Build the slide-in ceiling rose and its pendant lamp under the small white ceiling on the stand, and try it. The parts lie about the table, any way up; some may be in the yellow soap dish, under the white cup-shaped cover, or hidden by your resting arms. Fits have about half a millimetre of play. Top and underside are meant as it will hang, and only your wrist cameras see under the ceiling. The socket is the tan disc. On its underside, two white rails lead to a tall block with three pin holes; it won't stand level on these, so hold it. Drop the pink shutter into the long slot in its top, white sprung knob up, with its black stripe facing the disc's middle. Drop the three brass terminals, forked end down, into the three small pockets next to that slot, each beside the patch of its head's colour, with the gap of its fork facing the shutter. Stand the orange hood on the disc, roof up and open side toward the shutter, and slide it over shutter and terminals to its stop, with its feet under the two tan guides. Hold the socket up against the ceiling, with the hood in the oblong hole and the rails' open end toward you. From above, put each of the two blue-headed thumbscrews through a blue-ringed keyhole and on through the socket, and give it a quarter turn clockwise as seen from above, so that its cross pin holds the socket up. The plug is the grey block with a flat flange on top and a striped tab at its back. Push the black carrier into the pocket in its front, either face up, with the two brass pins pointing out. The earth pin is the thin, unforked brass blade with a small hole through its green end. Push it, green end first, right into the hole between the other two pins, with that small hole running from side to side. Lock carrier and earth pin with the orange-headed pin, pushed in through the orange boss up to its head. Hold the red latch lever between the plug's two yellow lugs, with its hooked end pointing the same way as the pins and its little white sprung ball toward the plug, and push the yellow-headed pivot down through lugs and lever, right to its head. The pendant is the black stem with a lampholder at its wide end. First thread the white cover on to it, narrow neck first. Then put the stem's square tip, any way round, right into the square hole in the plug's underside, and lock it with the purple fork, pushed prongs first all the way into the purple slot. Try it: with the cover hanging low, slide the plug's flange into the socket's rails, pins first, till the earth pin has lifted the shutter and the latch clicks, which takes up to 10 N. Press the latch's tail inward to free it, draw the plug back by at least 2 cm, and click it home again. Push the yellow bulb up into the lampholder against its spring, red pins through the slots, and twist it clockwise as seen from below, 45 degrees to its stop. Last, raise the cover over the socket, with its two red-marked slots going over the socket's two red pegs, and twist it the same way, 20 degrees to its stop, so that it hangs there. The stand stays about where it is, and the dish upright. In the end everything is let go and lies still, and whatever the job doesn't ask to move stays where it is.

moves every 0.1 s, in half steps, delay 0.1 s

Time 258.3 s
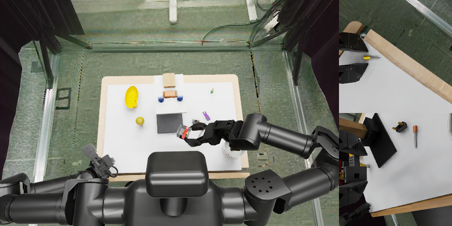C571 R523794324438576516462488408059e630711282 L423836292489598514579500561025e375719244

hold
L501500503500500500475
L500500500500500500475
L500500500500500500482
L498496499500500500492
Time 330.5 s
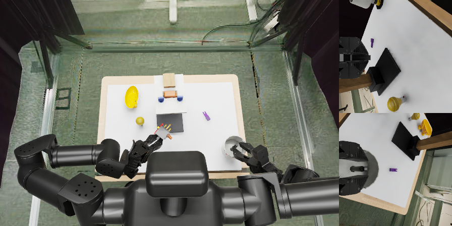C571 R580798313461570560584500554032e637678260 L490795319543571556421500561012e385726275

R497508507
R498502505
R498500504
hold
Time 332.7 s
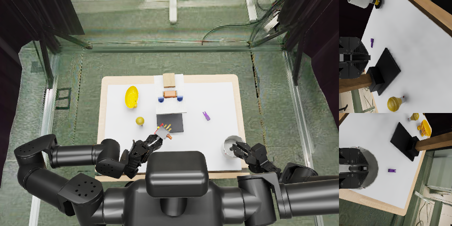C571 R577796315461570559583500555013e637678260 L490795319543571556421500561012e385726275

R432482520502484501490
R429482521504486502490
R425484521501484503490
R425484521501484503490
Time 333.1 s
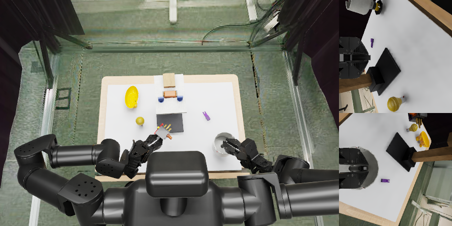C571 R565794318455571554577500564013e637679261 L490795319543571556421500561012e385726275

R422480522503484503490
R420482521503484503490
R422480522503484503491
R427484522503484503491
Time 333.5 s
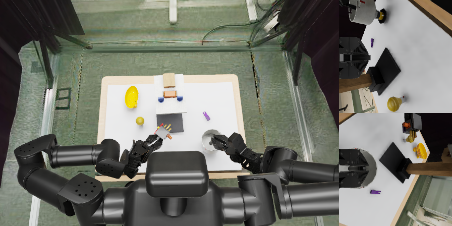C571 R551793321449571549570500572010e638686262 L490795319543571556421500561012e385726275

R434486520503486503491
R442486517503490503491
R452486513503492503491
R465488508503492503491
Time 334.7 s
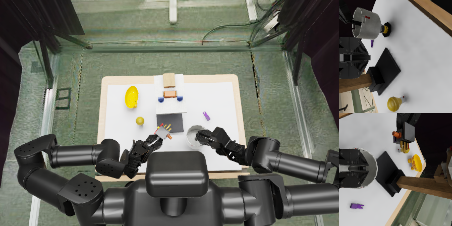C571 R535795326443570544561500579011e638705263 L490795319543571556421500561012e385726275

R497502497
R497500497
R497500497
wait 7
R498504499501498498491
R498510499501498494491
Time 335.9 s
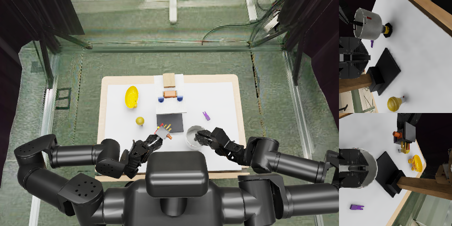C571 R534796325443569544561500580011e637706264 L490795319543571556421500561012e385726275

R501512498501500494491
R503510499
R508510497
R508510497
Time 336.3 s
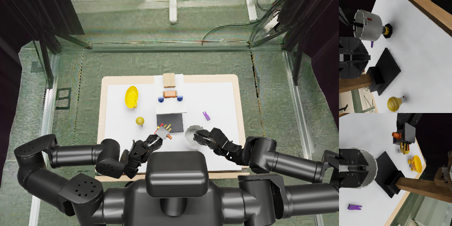C571 R533796326444570545560498580011e637708264 L490795319543571556421500561012e385726275

R508510497
R508510497
R508510497
R508510497
R508510497
R511506496497500497521
R511500496497500497521
R510500498499500497518
R505500502501500498507
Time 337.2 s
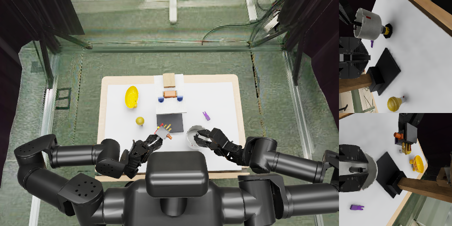C571 R534796325444571543560498580026e637707264 L490795319543571556421500561012e385726275

R512482497
R520462489
R538470517495510496500
R551492547493520492500
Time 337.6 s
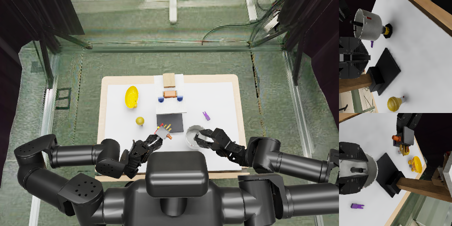C571 R536792324445571543561499579029e638701264 L490795319543571556421500561012e385726275

R545498551495518491500
R540504553495516491500
R538512561491518491500
R538514566491518491500
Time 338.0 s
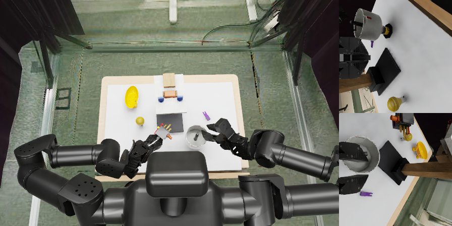C571 R544793332454577545570501571029e638701265 L490795319543571556421500561012e385726275

R535522564492518490500
R534536560490518489500
R526538554489516491500
R523546546491516491500
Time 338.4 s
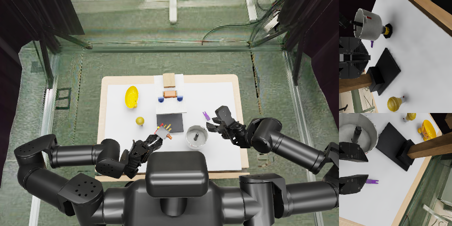C571 R551799343465584543578501562029e635712269 L490795319543571556421500561012e385726275

R518556539488514492500
R516562527488514492500
R513560525490512493500
R510558518489508495500
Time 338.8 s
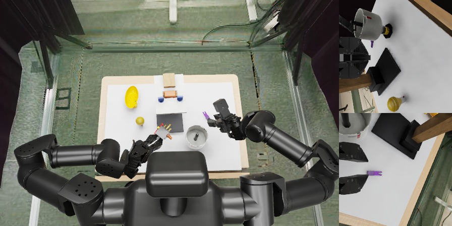C571 R554810350474588540584501554029e629724274 L490795319543571556421500561012e385726275

R509552515492508494500
R508542512494506495500
R505526504496504498500
R505520504
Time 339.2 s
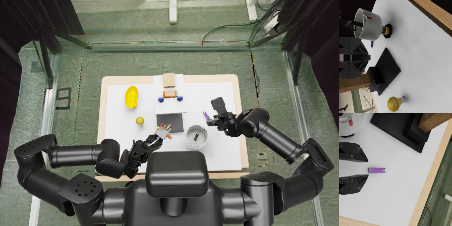C571 R555819353478591536587501550029e624731277 L490795319543571556421500561012e385726275

R503522503498502499500
R503526499
R502520501
R502518501
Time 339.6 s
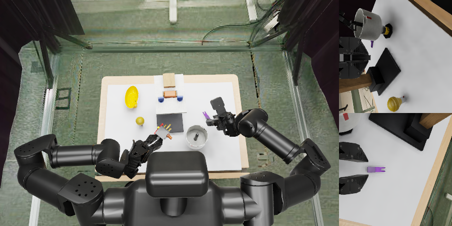C571 R555823354479591536587501549029e622733278 L490795319543571556421500561012e385726275

R502518501497500497500
R502518501
R503512503
R504506500
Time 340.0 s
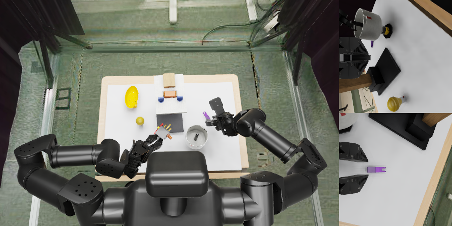C571 R555826354480591535587501549029e621735278 L490795319543571556421500561012e385726275

R504502500
R504502500
hold
R504502500
R504502500
R504502500
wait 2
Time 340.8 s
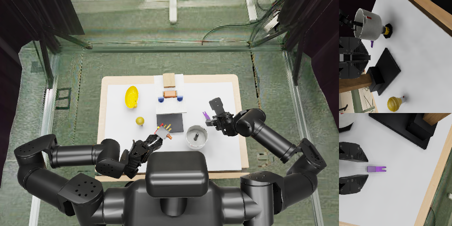C571 R555826354480592535587501549029e621735278 L490795319543571556421500561012e385726275

hold
R499512502
R498522504
R497526503
R497522503
R497518501
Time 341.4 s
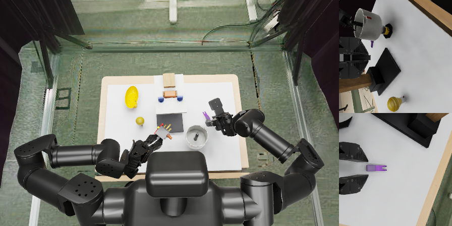C571 R555830355480592535587500549029e619736279 L490795319543571556421500561012e385726275

R497514501
R497514503
R496512500
R496512500
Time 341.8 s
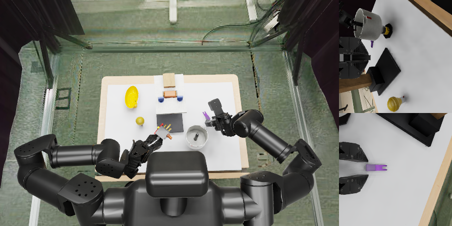C571 R555833356480592535587500549029e618738279 L490795319543571556421500561012e385726275

R497514503
R497512501
R496506500
hold
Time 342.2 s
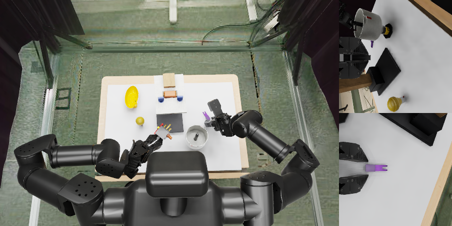C571 R555835356480592535587500549029e617738279 L490795319543571556421500561012e385726275

hold
hold
hold
R500500500500502500478
R500500500500502500478
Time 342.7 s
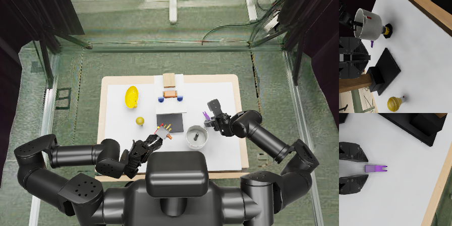C571 R554835356480592535587500549027e617739279 L490795319543571556421500561012e385726275

R500500500500500500483
R501502498500500500492
R501500498500500500492
R501500498500500500492
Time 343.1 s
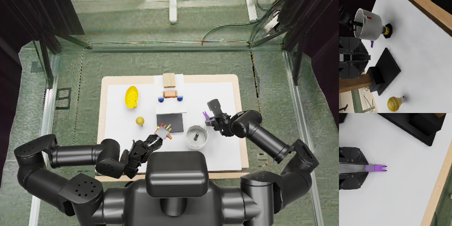C571 R554835356480592535587500549016e618738279 L490795319543571556421500561012e386727276

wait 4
R503476497 L522494501
R505452494502500501490 L544488500
R517440486507494503490 L568482500
R527444469510486507490 L572480502
R534450458513484506490 L572480502501500498490
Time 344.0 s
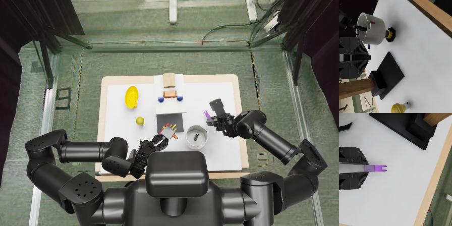C571 R556826354477590537586501551016e623733276 L499793319542572556420500560012e392731283

R523448453510486507490 L572480502
R512446450506484507490 L574480501501498498490
R508442453506484507490 L574480501
R506464472505492504490 L548488500
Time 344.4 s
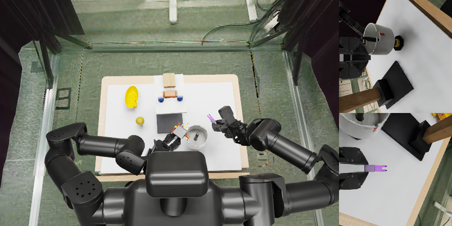C571 R559815345467586540580502561016e633718269 L512789319541571556419500559012e405737292

R501466470501492503490 L546488501
R492454459499486506490 L558484502
R490442454501484507490 L575478499e581526526
R498466471501492503490 L546486501e551518512
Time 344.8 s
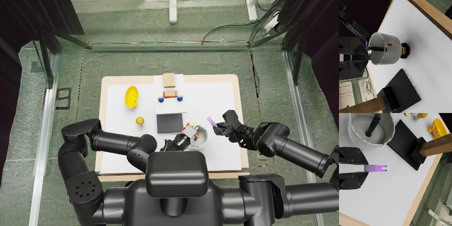C571 R558806338460583538574504567016e637705265 L523786320541571557419500559012e416740298

R496476461500490500490 L528508497500498500490
R492470446500486500490 L521522498
R490464434498484499490 L527528493
R495480458498490499490 L518518495
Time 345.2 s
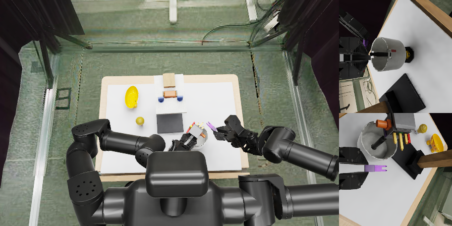C571 R557799329456583535568505573016e638694264 L528788320540571558419499558012e423743299

R500494461499492497490 L510506493
R504500453500490496490 L506500496
R503500449500490496490 L506500496
R503500460499492497490 L506500496
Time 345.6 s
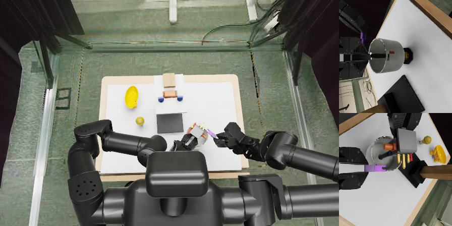C571 R556797321456584533563503578016e638686262 L529789320540571558419499558012e424744299

R504500467499494497490 L507500494
R503500473 L507500494
R501500483 L505500498
R496504489499498497490 L503500497
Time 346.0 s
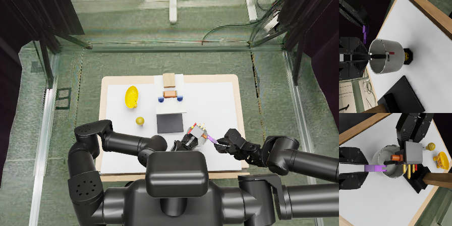C571 R557797315456584531560502580016e638682262 L530789320540571557419499558012e424744299

R493504492500496496490 L503500497
R486502492501494498490 L503498497
R485502493501494498490 L503498497
R486504492 L503500497
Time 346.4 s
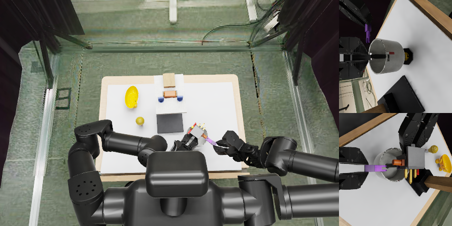C571 R556798313457585529558501581016e638683262 L530789320540571557419499558012e425744299

R488502497 L503500497
R495500498 L503500497
L503500497
L503500497
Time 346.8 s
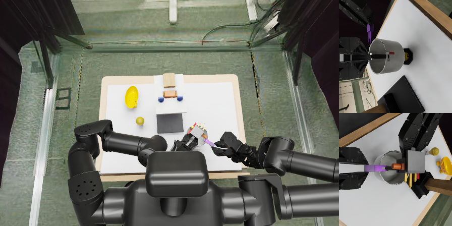C571 R554798312457586529557501582016e638685262 L530789320541571557419499558012e425744299

L503500497
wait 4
L500504500
L499508497500502500490
L497512497498504499490
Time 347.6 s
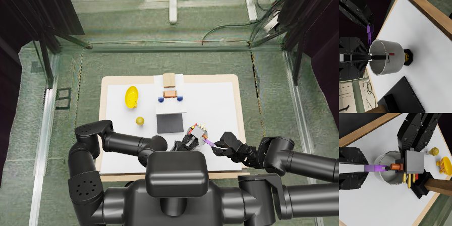C571 R554798312457585529557501582016e638684262 L530790319541571557419500559012e425744298

L494512499
L490514502
L493514501
L493514501
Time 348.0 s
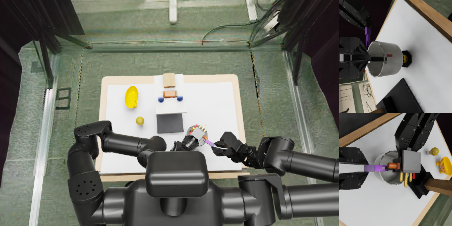C571 R554798312457585529557501582016e638684262 L531791319543571556420501560012e424745298

L494512504
L494512504
L493516501
L491520500
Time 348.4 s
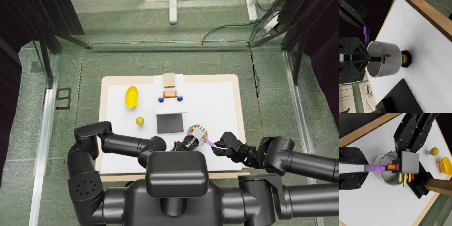C571 R554798312457585529557501582016e638684262 L531792319544570557420501560012e424745297

L500500500500500500490
L500500500
hold
hold
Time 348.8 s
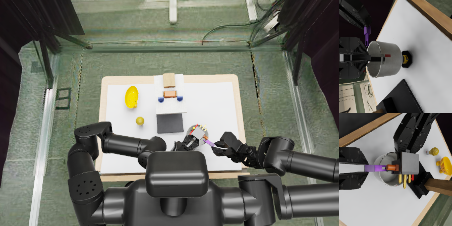C571 R554798312457585529557501582016e638684262 L532792319544570557420501560012e424745297

L497504501
L497504501
L498502499
L493500497
L489498495
L485494495500500504490
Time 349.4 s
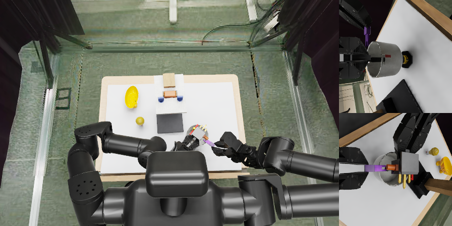C571 R554798312457585529557501582016e638684262 L532792319544570556420501560012e424745297

L483492499
L490494502
L491496505
L493498506
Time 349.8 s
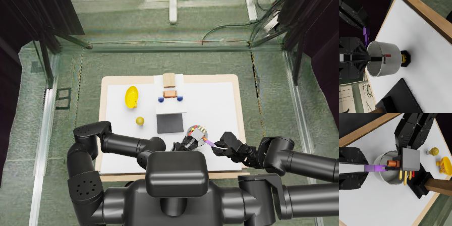C571 R554798312457585529557501582016e638684262 L530791318543571556421500561012e423745298

L494498504
L496498505
L496498505
L496498505
L496498505
L496498505
L496498505
L497500503
hold
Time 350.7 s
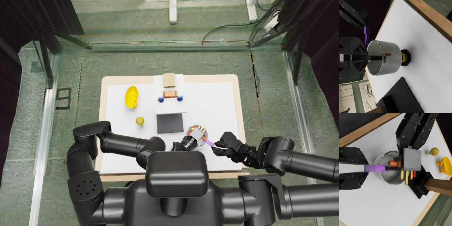C571 R554798312457585529557501582016e638684262 L529791318543571556420500561012e423744298

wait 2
L500502500
L501502503
L501506503
L502510501
L503512499
L502514496
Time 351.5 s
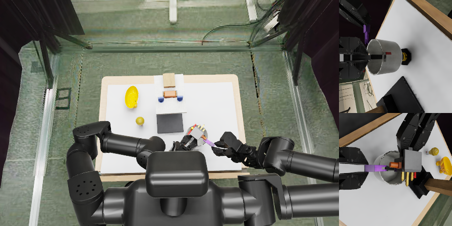C571 R554798312457585529557501582016e638684262 L529792319542570557420499560012e423745297

L501514498
L501514498
L501516498497500501490
L501518498
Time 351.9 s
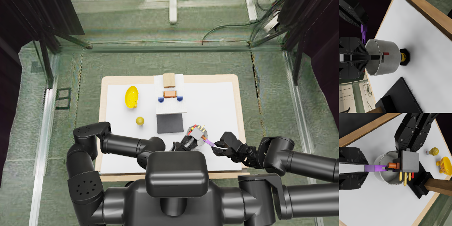C571 R554798312457585529557501582016e638684262 L530794319543570557420500560012e423745297

L502516496
L502516496
L502512496
L502506496
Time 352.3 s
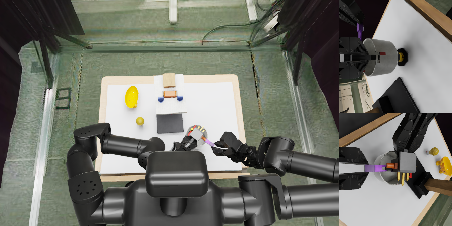C571 R554798312457585529557501582016e638684262 L530796319542571556420500560012e423746296

L501504498
L501504498
L501502498
L502502496
L502504496
L502504496
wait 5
R496500498500502500490
R494498495500504500490
R494500493
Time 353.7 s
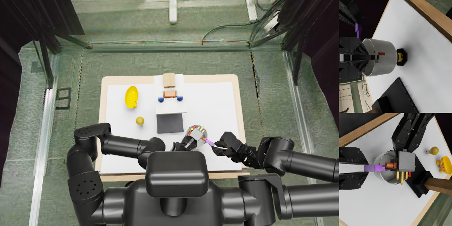C571 R554798312457585530558500581016e638685262 L530797319542571556420500560012e423746296

R496500494
R497502497
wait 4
R495500502
R491500505497502501490
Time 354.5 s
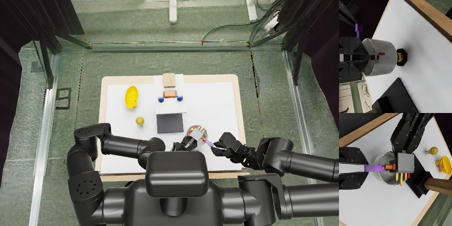C571 R553798312458586530559501581016e638685262 L530797319542571556420500560012e423746296

R487498509
R487498514
R490498513
R492498514
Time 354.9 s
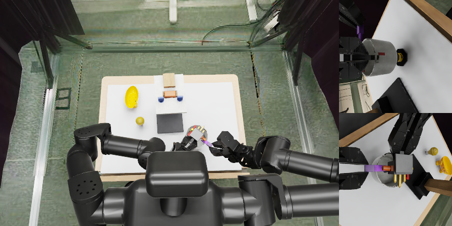C571 R551798312457586529559503581016e638689263 L530797319542571556420500560012e423746296

R492498512
R492498512
R491498511
R490496513
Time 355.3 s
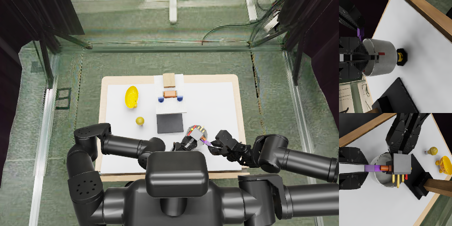C571 R550799313458586528559502581016e638691263 L530797319542571557420500560012e423746296

R500500500500500500490
R500500500
hold
hold
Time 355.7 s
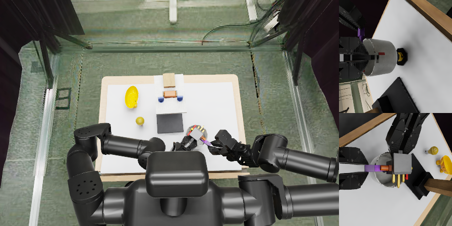C571 R550799313458586528559502581016e638692263 L530797320542571557420499560012e423746296

hold
R496496505
R495492506
R495490506
R495490506
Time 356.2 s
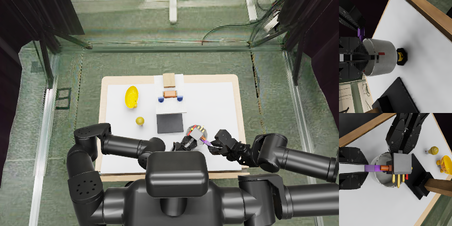C571 R550799313458587528559503580016e638692263 L530797320542571557420499560012e423746296

R495488506
R495486506
R495486506
R497486507
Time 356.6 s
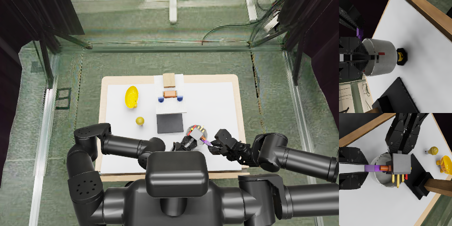C571 R550798313459587527559503580016e638692263 L530797320542571557420499560012e423746296

R497486507
R497486507
R495490506
R495492506
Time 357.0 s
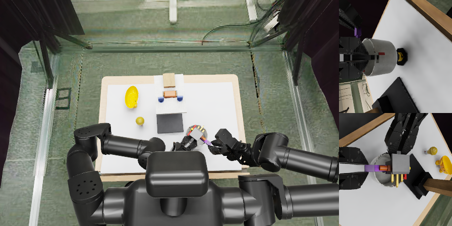C571 R550797313459587528559503580016e638690263 L530797320542571557420499560012e423746296

R495494506
R495494506
R495494506
R495494506
R496494505
R496494505
R499496502
R502498496
R502502496
R500504496
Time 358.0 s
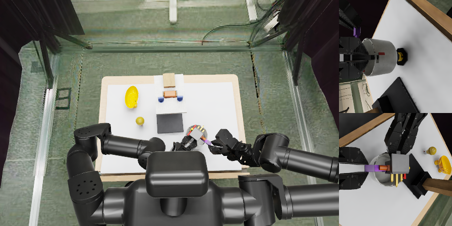C571 R550796313458586529559502581016e638689263 L530797320542571557420499560012e423746296

R499506497
R499508497
R501508498
R501508498
